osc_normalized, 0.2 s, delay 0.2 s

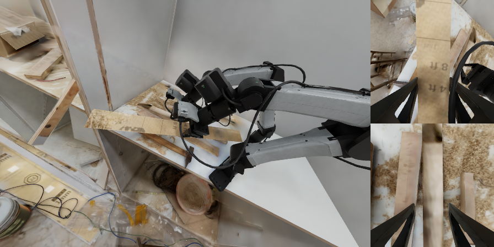R 364 220 50, 33 23 -91, 58 -82 0, 63. L 219 302 126, 42 21 -88, 82 -51 27, 61. Camera 56 554 420, 41 -62 -67, -61 -73 30

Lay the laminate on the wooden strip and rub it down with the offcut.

[-0.005, 0.004, -0.024, 0.000, 0.000, 0.000, -0.22, 0.000, 0.000, 0.000, 0.000, 0.000, 0.000, 0.58]
